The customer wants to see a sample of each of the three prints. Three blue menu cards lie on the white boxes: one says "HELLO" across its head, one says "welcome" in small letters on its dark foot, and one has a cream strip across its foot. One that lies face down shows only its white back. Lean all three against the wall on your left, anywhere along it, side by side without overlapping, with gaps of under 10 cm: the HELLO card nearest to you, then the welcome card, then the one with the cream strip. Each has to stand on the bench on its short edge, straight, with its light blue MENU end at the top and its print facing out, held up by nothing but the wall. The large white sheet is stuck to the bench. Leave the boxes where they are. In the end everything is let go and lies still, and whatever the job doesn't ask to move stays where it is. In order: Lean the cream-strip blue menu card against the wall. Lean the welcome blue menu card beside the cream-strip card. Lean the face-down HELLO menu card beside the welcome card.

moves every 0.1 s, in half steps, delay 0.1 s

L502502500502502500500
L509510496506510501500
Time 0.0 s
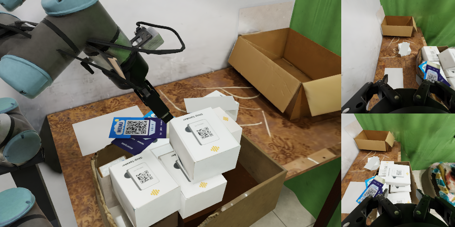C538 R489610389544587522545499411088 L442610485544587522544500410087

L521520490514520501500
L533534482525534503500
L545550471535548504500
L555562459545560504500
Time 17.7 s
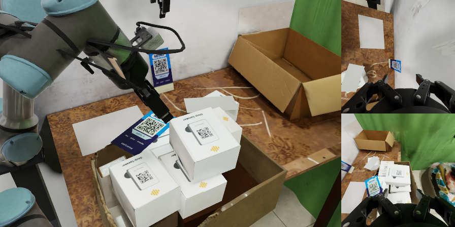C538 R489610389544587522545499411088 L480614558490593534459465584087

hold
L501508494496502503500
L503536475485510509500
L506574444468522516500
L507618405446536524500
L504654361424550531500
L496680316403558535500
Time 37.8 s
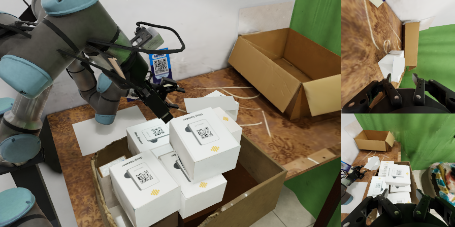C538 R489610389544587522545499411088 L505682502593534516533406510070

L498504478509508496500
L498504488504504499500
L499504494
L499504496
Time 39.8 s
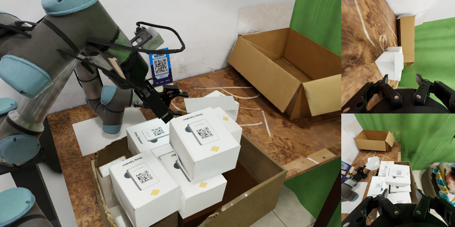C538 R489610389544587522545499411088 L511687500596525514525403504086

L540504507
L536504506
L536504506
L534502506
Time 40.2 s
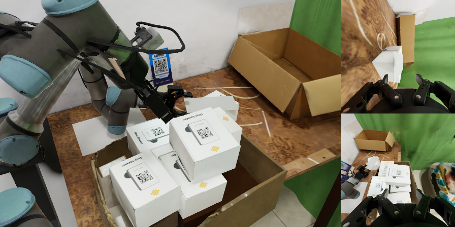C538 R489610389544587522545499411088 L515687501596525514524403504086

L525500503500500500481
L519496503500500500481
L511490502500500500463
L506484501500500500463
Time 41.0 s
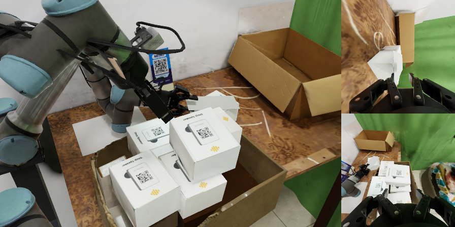C538 R489610389544587522545499411088 L519685501596525514524403504045

L500472500500500500460
L500480500500500500464
L500486502500500500474
L500490502500500500482
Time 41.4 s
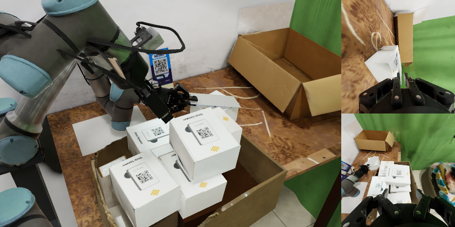C538 R489610389544587522545499411088 L519683501596525514524403504010

L500494502500500500490
L500494502
L500496502
hold
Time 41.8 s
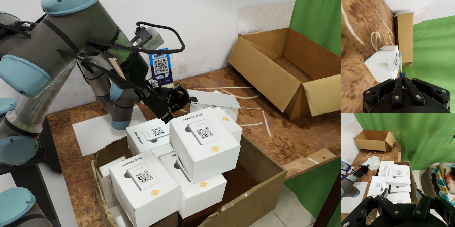C538 R489610389544587522545499411088 L519682501596525514525403504003

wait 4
L500482498
L500464498
L501426496496500499497
L503396493491502498497
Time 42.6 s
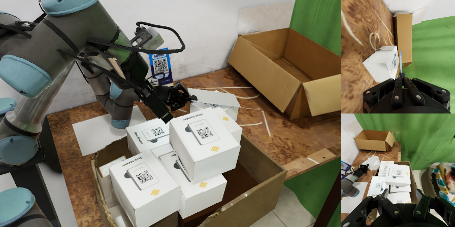C538 R489610389544587522545499411088 L519679502596525514524403504003

L507378484478504494497
L512370475466506490497
L514370469455506486497
L518370464448508485497
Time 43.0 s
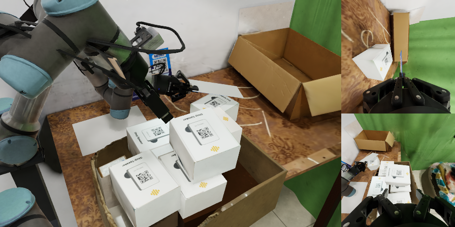C538 R489610389544587522545499411088 L520665500597523510522403513003

L519372462444508484497
L519372460442508482497
L519372460440510483497
L519372460440510483497
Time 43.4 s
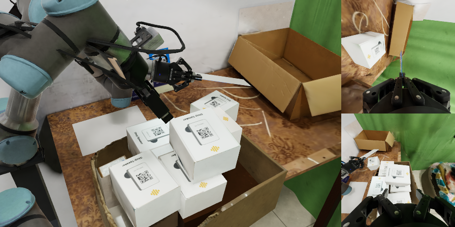C538 R489610389544587522545499411088 L522649495598517502516407534003

L519374460440510483497
L519376460440510485497
L516394464449508487497
L514410469457506488497
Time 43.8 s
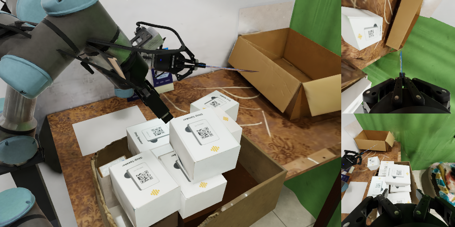C538 R489610389544587522545499411088 L524634491599510495511418556003

L510438478470504491497
L506462487483502495497
L502478491491502498497
L501490496
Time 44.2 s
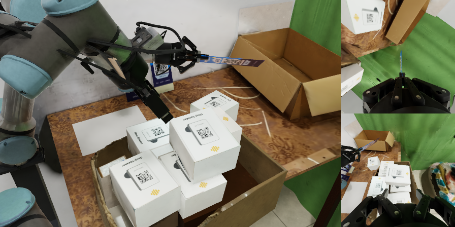C538 R489610389544587522545499411088 L525627488600506492510424565003

L502496498
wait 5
L500502502498500500497
L502502510496496503497
L502506524491492508497
L503510540486488513497
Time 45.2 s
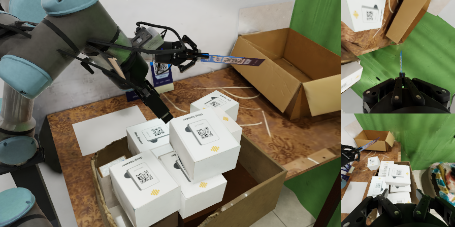C538 R489610389544587522545499411088 L526627488599507492510426566003

L501512559481482518497
L500518575478478524497
L494524589473472530497
L488532600470468534497
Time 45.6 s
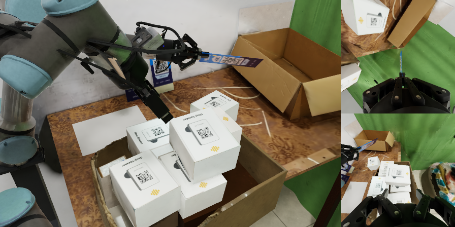C538 R489610389544587522545499411088 L526629495599514499511432573003

L478540610465462539497
L467548614463458542497
L453556619460454546497
L437564618459452551497
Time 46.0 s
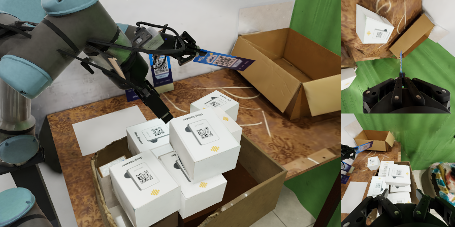C538 R489610389544587522545499411088 L524634508594531511509445583003

L420570615459448552497
L400574608460446556497
L380576600460446558497
L362578587460444560497
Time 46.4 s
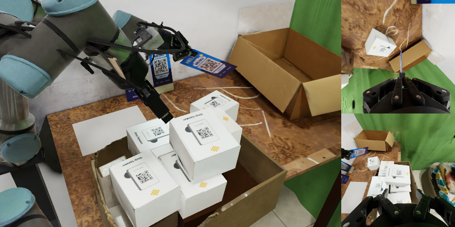C538 R489610389544587522545499411088 L514643522581554522500462592003

L345576574462444560497
L330572560465444562497
L317566547467446561497
L309558532469448563497
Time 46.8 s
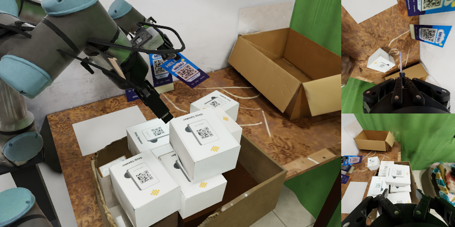C538 R489610389544587522545499411088 L496652531559576528486475596003

L302548519471450562497
L300540507473454560497
L302530495476456557497
L306520486480460555497
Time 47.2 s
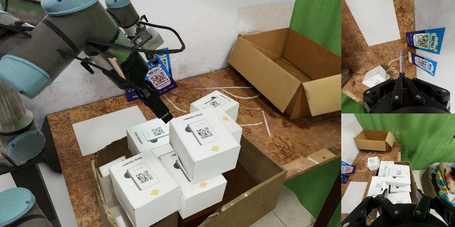C538 R489610389544587522545499411088 L473658533531591527472482594003

L315512480481464552497
L328506475485468550497
L344500472486472545497
L363496473489476539497
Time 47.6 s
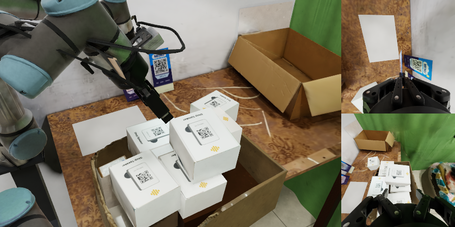C538 R489610389544587522545499411088 L451660531507597523462482591003

L383492475490482532497
L406492479493486526497
L432492484495490519497
L455494490496494513497
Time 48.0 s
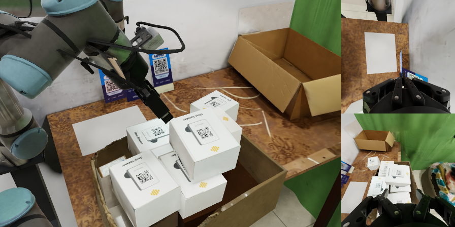C538 R489610389544587522545499411088 L438659528493598519458480589003

L475496495497496507497
L487498498
L494498499
hold
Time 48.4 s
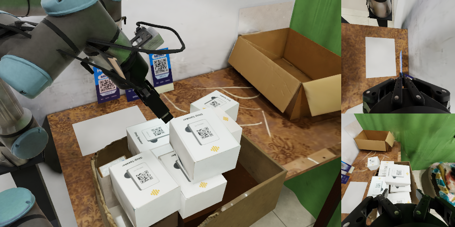C538 R489610389544587522545499411088 L435659527490598518458480588003

hold
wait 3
L497510507
L496522513
L495524515
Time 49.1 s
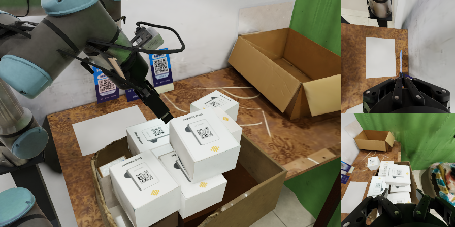C538 R489610389544587522545499411088 L435659527490598518457480588003

L493534520
L494538522500498500497
L492542524
L493536520
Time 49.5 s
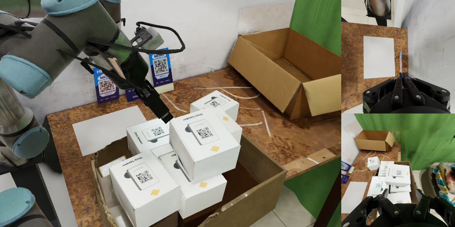C538 R489610389544587522545499411088 L434662530490598518457480588003

L495538517
L496538513
L498536509
L499534504
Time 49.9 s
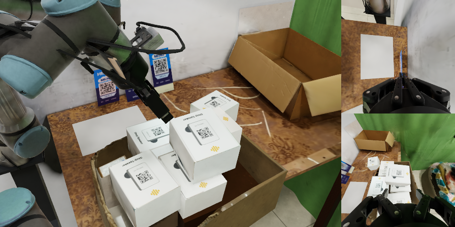C538 R489610389544587522545499411088 L433666532490598518456480588003

L498528502500500500514
L500522500500500500509
L491516506500500500519
L481512510500500500519
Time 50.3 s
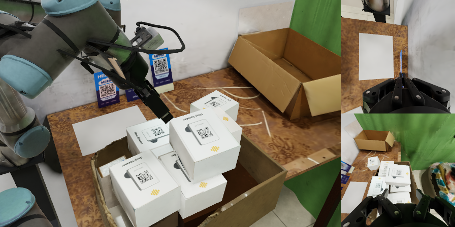C538 R489610389544587522545499411088 L433669532490598518456480587008

L475506519505500503518
L473502528512502508511
L473498530516502509509
L474496535523502512500
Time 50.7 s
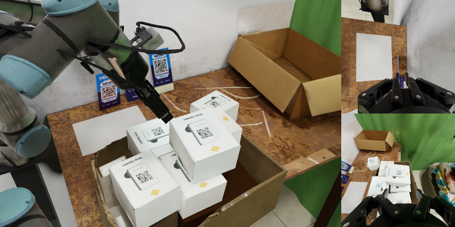C538 R489610389544587522545499411088 L430670535488597520456477587024

L477494539525502514500
L479494539527502513500
L479494541529500515500
L478498543532500516500
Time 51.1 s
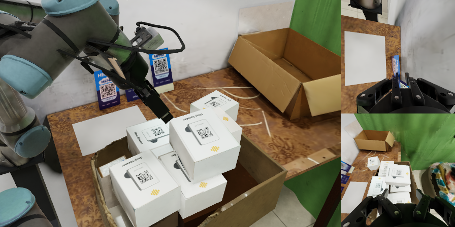C538 R489610389544587522545499411088 L427669539484594531458465584026

L480498543530500517500
L478500543532500516500
L478502543532502516500
L482502534525502514500
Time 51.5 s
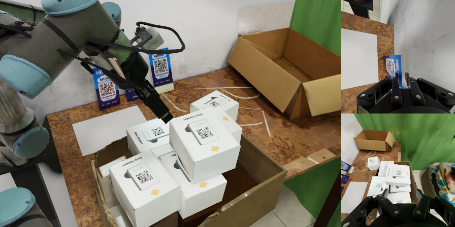C538 R489610389544587522545499411088 L425668545478588543461452579026

L490492520518502509500
L497482507509502506500
L503466493
L507454484
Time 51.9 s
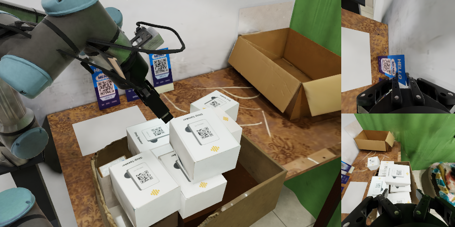C538 R489610389544587522545499411088 L423667547475584549464445575026

L512438477502500500514
L515430471500500500514
L516422466500500500529
L518418464500500500529
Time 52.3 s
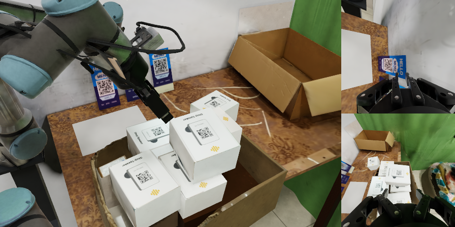C538 R489610389544587522545499411088 L425659544475583549464445575032

L519414462500500500537
L519410462500500500530
L519390462500500500534
L518370464500500500526
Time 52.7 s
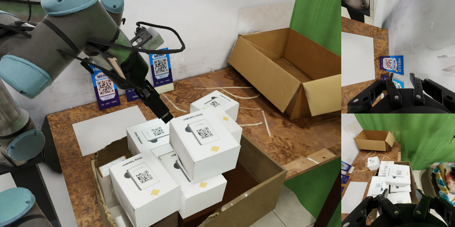C538 R489610389544587522545499411088 L427649540475584549463445575062

L514366469500500500525
L513370471500500500517
L508404480500500502512
L505436485500500502507
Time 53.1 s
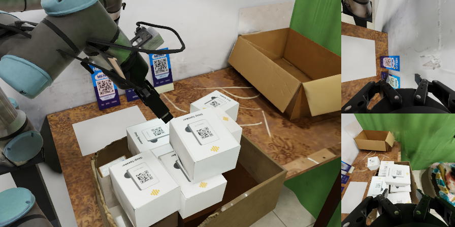C538 R489610389544587522545499411088 L429633536475584549463445575083

L502464491
L501482496
L502492498
L502496498
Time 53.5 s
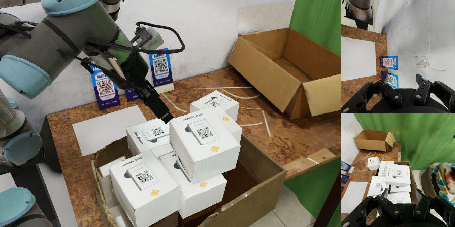C538 R489610389544587522545499411088 L429629535474583549464445575087

hold
hold
hold
hold
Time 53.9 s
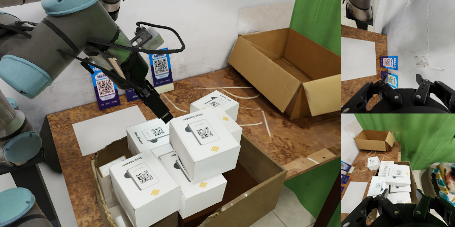C538 R489610389544587522545499411088 L429629535474583549464445575087

hold
hold
hold
hold
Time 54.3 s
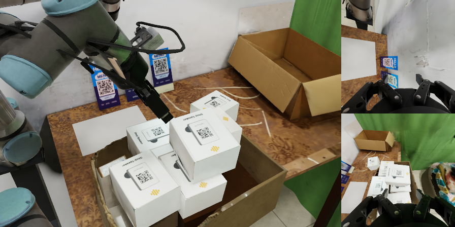C538 R489610389544587522545499411088 L429629535474583549464445575087

hold
hold
hold
hold
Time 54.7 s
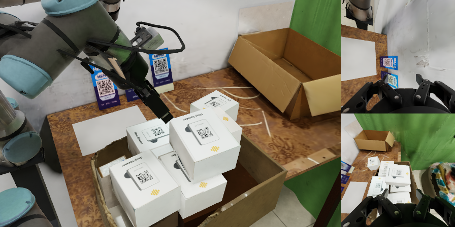C538 R489610389544587522545499411088 L429629535474583549464445575087

hold
hold
hold
hold
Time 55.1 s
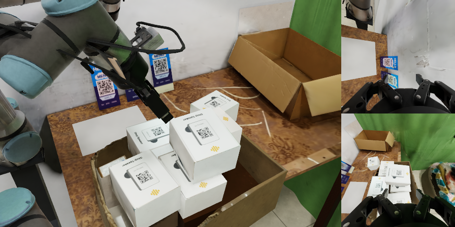C538 R489610389544587522545499411088 L429629535474583549464445575087

done
